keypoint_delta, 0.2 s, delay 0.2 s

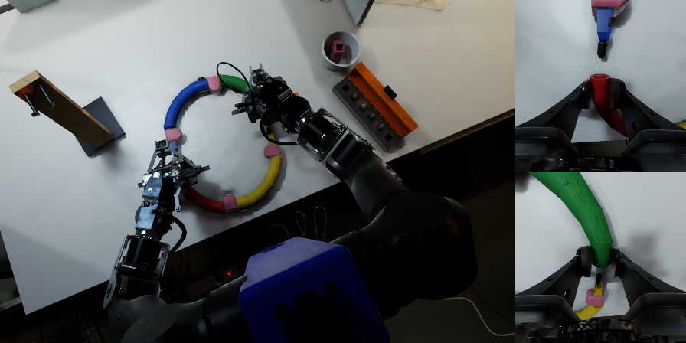R 19 896 310, -5 98 18, 96 -1 28, 30. L -199 893 138, -7 97 24, 97 0 25, 30. Camera 919, 0 99 16, 100 0 0

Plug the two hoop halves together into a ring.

R500502479530500507473500490 L500502496471499499529499514
